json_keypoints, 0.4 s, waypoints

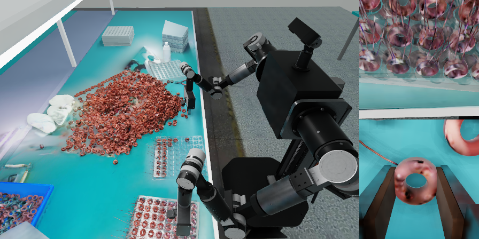R 429 -332 15, -1 0 -100, 17 -99 0, 22. L 495 458 129, 3 -1 -100, -4 -100 1, 74. Camera 509 806 965, -1 -75 -67, -100 2 0
{"right": {"points": [429.2, -331.5, 134.7, 425.1, -311.2, 14.7, 432.1, -352.6, 14.7]}, "left": {"points": [490.7, 458.6, 249.0, 492.9, 410.6, 129.4, 496.7, 504.5, 128.7]}}

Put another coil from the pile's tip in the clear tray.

{"right": {"points": [429.0, -328.4, 168.8, 426.0, -313.6, 48.7, 431.1, -343.8, 48.8]}, "left": {"points": [490.7, 458.6, 249.0, 492.9, 411.0, 129.4, 496.7, 504.1, 128.7]}}
